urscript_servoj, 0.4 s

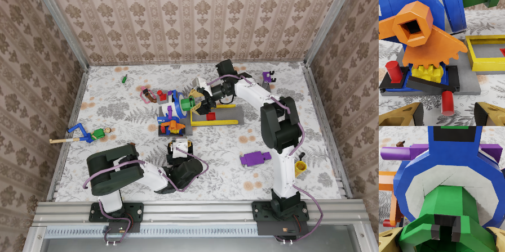R joints 22 124 99 -37 -61 -57, 400 11 145, -12 89 -43, 99 11 -4, 63. L joints -69 101 29 36 -67 -34, 254 63 72, 97 3 -25, 3 -100 -1, 42. Camera -158 1 948, 49 3 -87, 0 -100 -3
servoj([0.3822, 2.1626, 1.7208, -0.6377, -1.0651, -0.9864]) # right
rq_move(84) # right
servoj([-1.1961, 1.7672, 0.5098, 0.6258, -1.1717, -0.5855]) # left
rq_move(140) # left

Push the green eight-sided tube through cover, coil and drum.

servoj([0.3866, 2.1777, 1.7394, -0.6465, -1.0531, -1.0083]) # right
rq_move(195) # right
